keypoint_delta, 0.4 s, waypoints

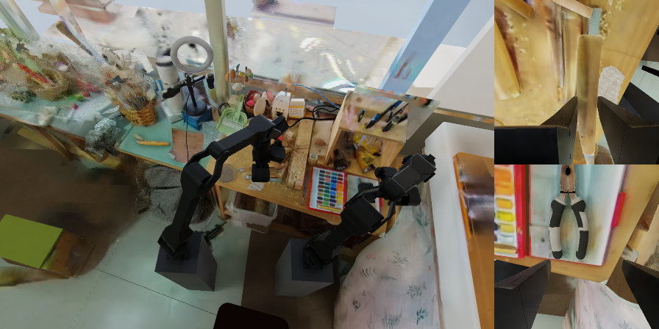R 462 868 356, -1 100 0, 100 1 -8, 69. L 50 879 501, 0 100 -1, -2 -1 -100, 16. Camera 1039, 0 86 51, 100 0 0

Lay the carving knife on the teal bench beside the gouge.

R499500500497500500506500500 L490482494501501516501501485
